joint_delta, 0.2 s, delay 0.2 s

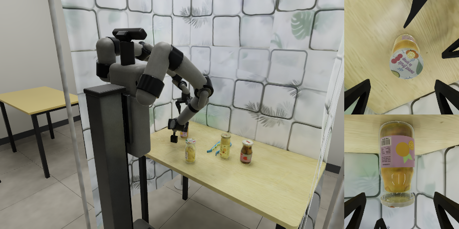R joints -57 11 -117 -81 -99 39 -52, 437 62 108, 86 28 -43, -31 95 1, 85. L joints -89 6 -117 -52 30 -9 -50, 497 71 184, -1 -2 -100, -81 58 -1, 80. Camera -630 -764 681, 72 61 -34, 65 -76 0

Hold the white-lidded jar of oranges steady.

R514512520502477485503501 L511515526490467512494501
